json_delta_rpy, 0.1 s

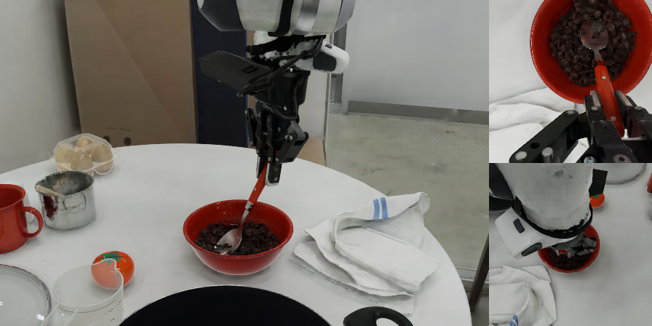R 596 -201 126, 5 12 -99, 91 -42 0, 16. Camera 210 422 485, 51 -75 -42, -82 -57 0

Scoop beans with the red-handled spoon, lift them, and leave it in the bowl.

{"arm": {"position": {"x": -1.6, "y": -6.5, "z": -6.5}, "rotation": {"roll": 3.8, "pitch": -1.4, "yaw": 0.0}, "grip": 0.00}}
